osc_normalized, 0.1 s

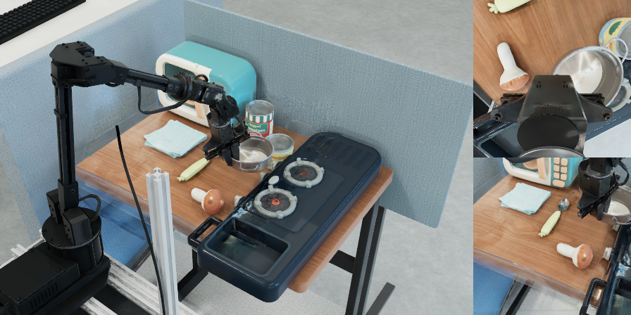R 327 -89 100, 19 -9 -98, 91 -37 21, 8. Camera -431 -683 841, 63 48 -61, 61 -79 1

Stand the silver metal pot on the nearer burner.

[-0.044, -0.118, 0.018, -0.014, -0.002, 0.067, 1.00]
